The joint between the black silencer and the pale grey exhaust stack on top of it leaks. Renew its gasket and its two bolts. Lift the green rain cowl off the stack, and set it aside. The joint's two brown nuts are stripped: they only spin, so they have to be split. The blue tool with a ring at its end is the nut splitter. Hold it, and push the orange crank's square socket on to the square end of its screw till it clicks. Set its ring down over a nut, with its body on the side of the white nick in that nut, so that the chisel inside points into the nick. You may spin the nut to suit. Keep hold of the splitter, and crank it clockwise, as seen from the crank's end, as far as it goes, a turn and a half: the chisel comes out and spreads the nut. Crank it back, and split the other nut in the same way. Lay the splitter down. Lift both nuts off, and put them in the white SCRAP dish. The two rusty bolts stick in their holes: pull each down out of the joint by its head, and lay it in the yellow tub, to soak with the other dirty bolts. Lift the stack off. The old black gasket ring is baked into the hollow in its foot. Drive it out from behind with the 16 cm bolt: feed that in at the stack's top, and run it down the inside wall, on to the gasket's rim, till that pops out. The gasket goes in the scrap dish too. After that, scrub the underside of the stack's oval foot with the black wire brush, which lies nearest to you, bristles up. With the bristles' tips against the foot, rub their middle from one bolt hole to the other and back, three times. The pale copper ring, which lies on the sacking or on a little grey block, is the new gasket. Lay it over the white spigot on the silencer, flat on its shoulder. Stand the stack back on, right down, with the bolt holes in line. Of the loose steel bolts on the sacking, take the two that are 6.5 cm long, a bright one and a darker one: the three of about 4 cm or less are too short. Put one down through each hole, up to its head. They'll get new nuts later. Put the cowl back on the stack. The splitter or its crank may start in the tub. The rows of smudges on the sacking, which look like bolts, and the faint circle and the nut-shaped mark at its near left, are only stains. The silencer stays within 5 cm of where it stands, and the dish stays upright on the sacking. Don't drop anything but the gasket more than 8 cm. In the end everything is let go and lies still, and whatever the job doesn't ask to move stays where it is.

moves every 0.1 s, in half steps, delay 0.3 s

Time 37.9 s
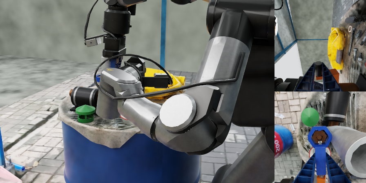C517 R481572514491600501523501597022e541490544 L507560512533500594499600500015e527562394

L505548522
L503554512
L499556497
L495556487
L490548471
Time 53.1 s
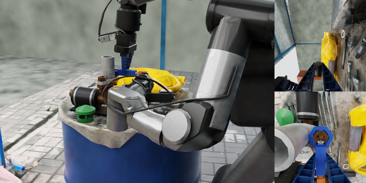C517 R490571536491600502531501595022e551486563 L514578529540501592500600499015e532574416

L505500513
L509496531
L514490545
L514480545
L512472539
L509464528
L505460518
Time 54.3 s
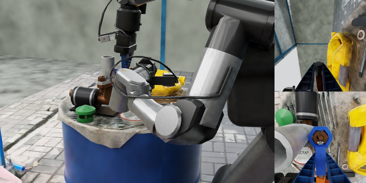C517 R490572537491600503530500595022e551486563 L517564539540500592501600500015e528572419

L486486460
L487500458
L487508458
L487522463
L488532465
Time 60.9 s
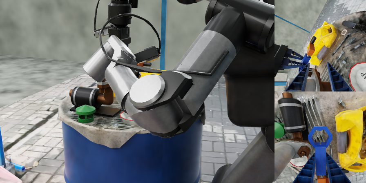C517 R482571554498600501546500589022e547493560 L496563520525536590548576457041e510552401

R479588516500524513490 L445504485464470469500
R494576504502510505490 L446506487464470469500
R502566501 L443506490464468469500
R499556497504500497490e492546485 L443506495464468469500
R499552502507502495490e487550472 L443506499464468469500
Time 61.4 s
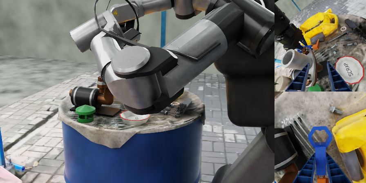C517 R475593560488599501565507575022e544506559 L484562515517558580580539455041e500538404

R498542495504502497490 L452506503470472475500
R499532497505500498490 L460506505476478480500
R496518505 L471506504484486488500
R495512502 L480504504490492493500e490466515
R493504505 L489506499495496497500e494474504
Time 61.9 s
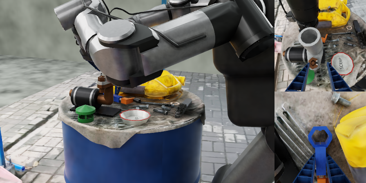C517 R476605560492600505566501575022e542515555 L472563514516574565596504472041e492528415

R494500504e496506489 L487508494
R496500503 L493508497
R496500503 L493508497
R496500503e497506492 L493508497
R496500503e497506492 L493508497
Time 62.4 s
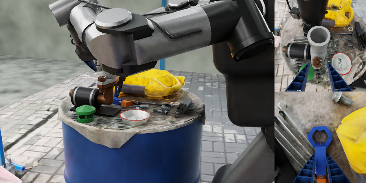C517 R476607560492600506565501576022e542517553 L470563515517576563597500474041e491524418

R496500503e497506492 L493506497
R496500503e497506492 L495506497
R496500503e497504492 L496504498
R496500503e497504492 L496504498
R496500503e497506492 L496504498
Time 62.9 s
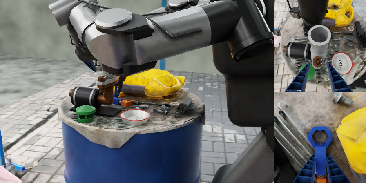C517 R476607560492600506565501576022e542517553 L470563515516576563597500474041e491524418

R496500503e497506492 L496504498
R496500503e497504492 L496504498
R496500503e497504492 L496502498
R496500503
R496500503
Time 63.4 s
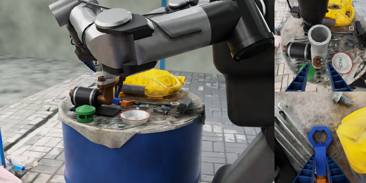C517 R476607560492600506566501576022e542517553 L470564515516576563597500475041e491524419

R496500503502500501514 L499508502
R496500503502500501510 L500516504
R496498503500500500507 L504526511498498499500
R496496505 L505534513e500502504
R495486502498502504500 L504528511e499498502
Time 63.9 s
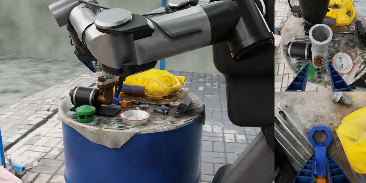C517 R476607559493600506565500576032e542517553 L469565515515576563597501475041e491524419

R495474502497500505500 L502518505
R488440507494500508500 L500508504
R485416508490500511500 L501506503
R485404508490490511511 L501504503500500500478
R486402506492480507511 L502502501500500500478
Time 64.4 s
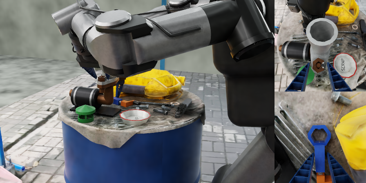C517 R476602560492600503565503576032e543513556 L470570517515577562597500476041e491524420

R488416503489460508506 L502502501500500500487
R490430502486444511500 L502502501500500500493
R497442501486442511500 L502502501500500500493e497488496
R499446497488442512500 L502502501500502500493e497486496
R502450492491442514500 L501496498
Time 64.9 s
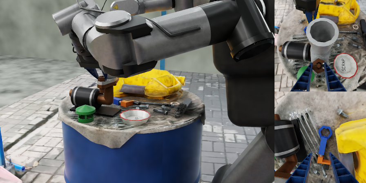C517 R475582560487599489539515591041e547504563 L470570518515577562597500476026e491524420

R503452490492442516500 L501490498
R502456486494440517500 L508474493503500504490
R503460484496440518500 L516462490505500507490
R504464478498440519500 L551498476515504520490
R505468476499440521500 L584540463521508530490
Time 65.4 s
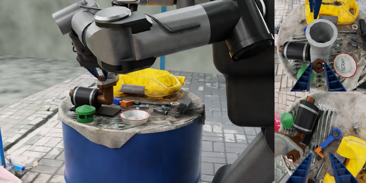C517 R477571557488596473481524595041e549502566 L470568517514577563597502476026e491523416

R503474470501440521500 L590584457509506513504
R503480470503442521500 L577598468
R501486465506440520500 L567606477491498487490
R499490466507440521500 L563608475484496479490
R496496467507452517500 L549596481485496480490e515558510
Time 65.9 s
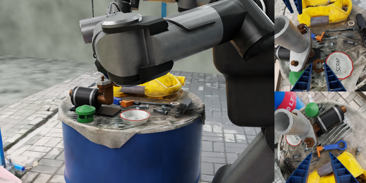C517 R480564549489593466428516568041e551500568 L486578511506571570595518474026e497527401

R494498471506462514500e499484493 L536588484487498481490e517558510
R492500480504474511500e499482493 L521562493494498488504
R494498495505486507500 L508542497
R494496499503494504500 L503524499499500497490
R494494499 L502516501
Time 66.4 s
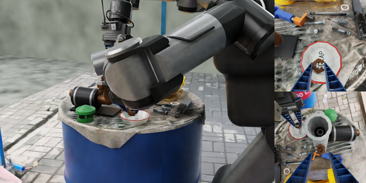C517 R480564541491594466406503533041e551498568 L497601506515577562597501476026e500537401

R495494502 L502508501
R495494502 L504502502500500500504
R495494502
R495494502 L504500500500500500490
R495494502
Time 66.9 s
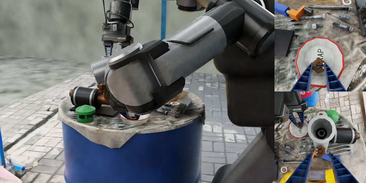C517 R480565541491594467405502530041e551497568 L497604506515577562597500476026e501540401

R495494502
R495496502 L500502500500500500504
R496498503 L500502500500500500490
L500502500500500500493
L500502500500500500494
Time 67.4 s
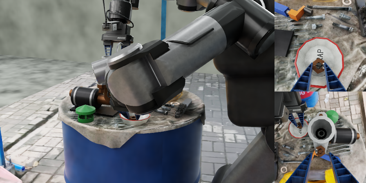C517 R480564541491594467405501530041e551497568 L497604507515577562597500476026e501540401

L500500500500500500493
L502500501
hold
R500508500 L502500501501500498514
R501514498 L502500501501500498513
R504528495 L500500500500500500509
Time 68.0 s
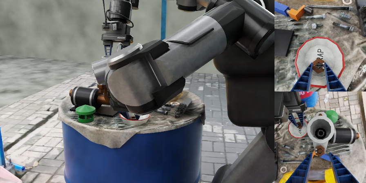C517 R479564541491594467405501530041e551498568 L497604506515577562597500476026e501540401

R505538494500502500500
R506534496 L502488501
R505524498 L502476501
R503514499e501492498 L489446490516498499493
R504512497e499490497 L479422483529494499494
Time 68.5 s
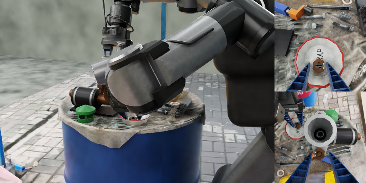C517 R479569540489594467405500531041e551499569 L498604506515577562597500476038e502539399

R502504501503498499478 L454432480540484495500
R503502499500498500478 L439442493553480492500
R501500498500500500487 L413462505554474490500e561572478
R503502499500500500493 L406470521552472489500
R503502499500500500493 L420474524542474491500
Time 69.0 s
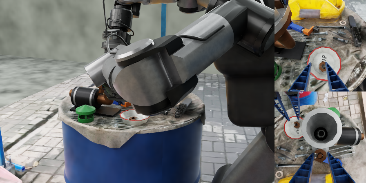C517 R479571540489594467405500531026e551499569 L490587505512554584599504484033e508540392

R503502499501500498493 L434480517532476493500
R503494499 L457484511523484498500
R501488498 L476492504514490498500
R514476494494500504490 L490494502505496498500
R527466486488500507490e541468540 L497498501
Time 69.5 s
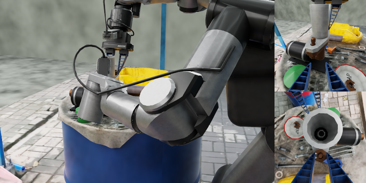C517 R480571540489594468405500531026e553498571 L471581510495522597600501505033e518555393

R565500471479504512504e583484577
R597542460473508516500
R598584454482514505490
R579602447496518494490
R557604428509518486504
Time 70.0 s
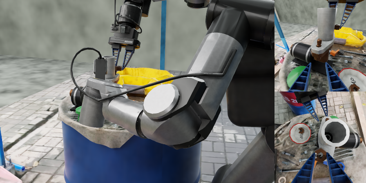C517 R489570535478587455406494535026e561495578 L470581510493520598600500507033e520557395

R540602422518520482500
R525588421519512484500e424522446
R519582432518508486490e430544447
R513562455508506493504
R509542482
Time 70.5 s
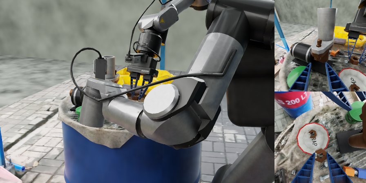C517 R501595519479592467415499552026e562498579 L470581510493520598600500507033e520557395

R504528502501500498490
R504520500e504530506
R503510499498500499504e505526507
R504504497
R502502501500502500490
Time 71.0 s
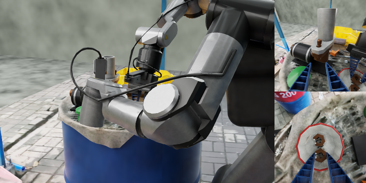C517 R502605514481594472416499554026e555504574 L470581510493520598600500507033e520557395

hold
R504502497501500498504
hold
hold
R502500501500500500490
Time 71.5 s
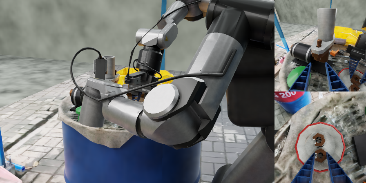C517 R502605514481594471416500555026e555507574 L470581510493520598600500507033e520557395

hold
R502500501500500500514
R500500500500500500514
R501500498500500500510
hold
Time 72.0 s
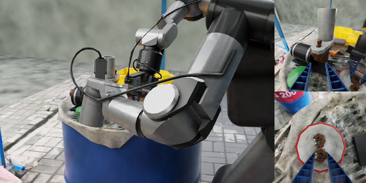C517 R503605513481594471416500555029e555506574 L470581510493520598600500507033e520557395

hold
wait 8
R500488500
R502476501
R495454506484504510493 L499502515
R490438511471510519493 L499504530502502501500
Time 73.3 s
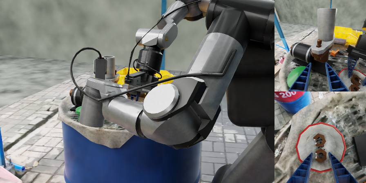C517 R503605513481594471416500555039e557506576 L470581510493520598600500507033e520558396

R492448521458518527500 L500506538
R492460521450518531500e614546572 L501508536
R496470527446520529500e615566560 L499504524
R497474521450518525500 L501502516
R501488521469514514500 L499502506
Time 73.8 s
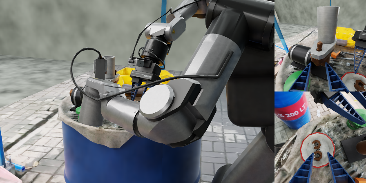C517 R500591515461576449421500561033e572508586 L469582516494519598600501506033e518559399

R497488516468512511500 L501502503501500498467
R495486515472508511500 L502502501501500498467
R496484522459514516500 L502502501500500500481
R495478520457512519500 L502502501500500500481
R495484524457512515500 L502502501500500500481
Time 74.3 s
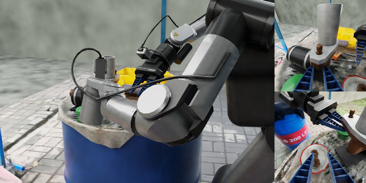C517 R499585518444548432426508567033e593526592 L469582518494519598600501506019e517559401

R496488518471508510500
R496496513482508505500
R499498506493504501500 L502504501
L502506501
L502516501
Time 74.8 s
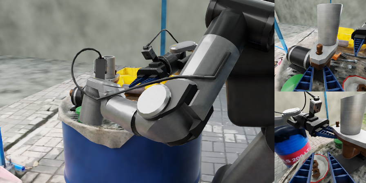C517 R497579521435519427428517568033e605546585 L469582518494519598600501506019e517559401

L502526501496500498490
L503536495487500496490
L503542490479500499490
L513540482478502500490
L526540475479502499490
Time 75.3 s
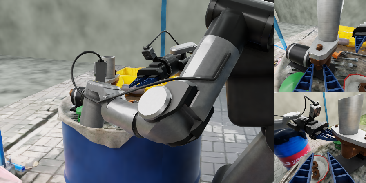C517 R497579521434518427429518568033e606548585 L469587518494523597600499506020e517559401

L568518484494502488490
L603490498510502478490
L601484506511502472490
L582484510509502471490
L555486511508502479490e526518497
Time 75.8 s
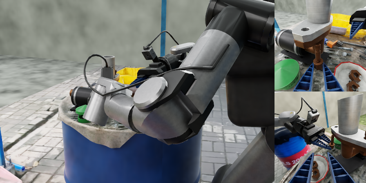C517 R497580521434518427429518568033e606548585 L481592515497531595600493505019e517555396

L534494508505500485490e521518501
L513496504502500492490
L504498502
hold
hold
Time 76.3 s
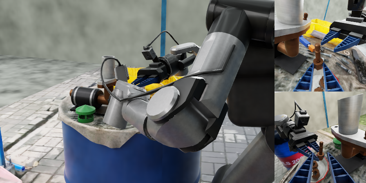C517 R497580521434518427429518568033e606548584 L494589517503526597597476503019e523558393

hold
R488506488496500500500
R477512478488502501500
R474510472491502500500
R474508472496502500500
R481504480
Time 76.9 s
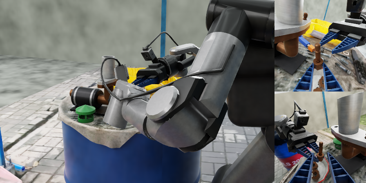C517 R495581519434515426429520568033e605550583 L494589517503526597597475503019e522558393

R488504488
R495502497500500500468
R496500498500500500468
R498500499500500500482
R498500499500500500490
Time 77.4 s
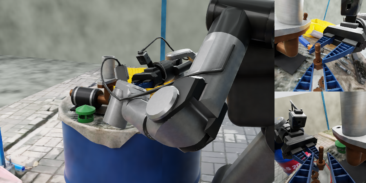C517 R491582515433514427430522568019e601553580 L494589517503526597597475503019e522558393

R498500499500500500490
R498500499500500500490
L500500500500500500514
L500500500500500500513
L500500500500500500510
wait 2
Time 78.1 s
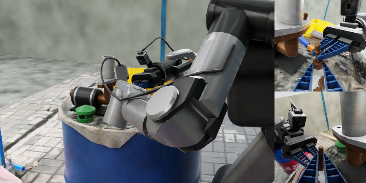C517 R491582515434514427430522568011e601553580 L494589517503526597597475503030e523558392

hold
R503492508 L501496489
R506486514 L500494478
R514474545510506494490 L492470461502508510537
R524466569518510486490 L486444451502516519537
R524466598534514476490 L461414470500526531523
R521474614543518465490 L446400492499536539505
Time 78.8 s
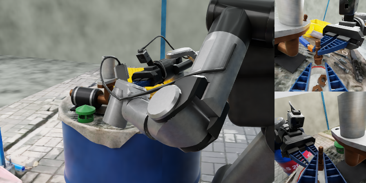C517 R493579519432517428432523570011e602545584 L495586513506525597598478500044e520555392

R520468625549514462490 L422398520497536534500
R519464627549508459490 L409414536491532524500
R514466629548504456490e479410499 L422434542490524511500
R508472630546500455490e461460494 L437450543493516501500e438458601
R505492624541496456490 L458474531494508499500e463472573
